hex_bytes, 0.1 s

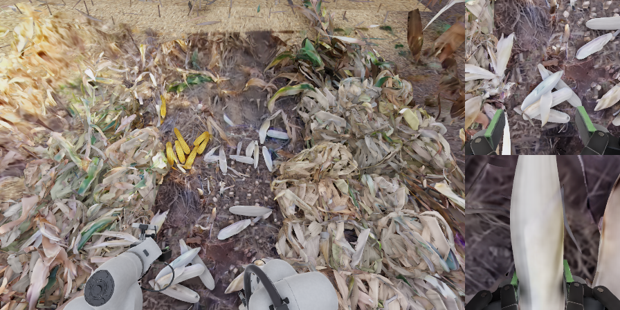R 148 1324 114, 5 100 -6, -53 8 84, 50. L -293 865 219, 1 88 47, 100 2 -6, 90. Camera 1547, 0 79 61, 100 0 0

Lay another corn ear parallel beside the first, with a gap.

80380983E7FF80080DE39800800800800800800000
